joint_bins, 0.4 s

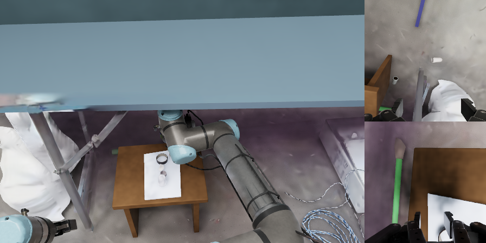R joints 91 -79 84 -115 -92 -84, 655 -110 339, 32 -3 -95, -94 10 -33, 40. L joints 73 -125 112 -104 -81 -16, 379 306 425, 47 2 -88, -2 100 2, 88. Camera -109 38 1233, 69 -18 -70, -28 -96 -3

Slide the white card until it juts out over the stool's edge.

126 149 92 175 132 127 114 128 128 128 128 128 128 255
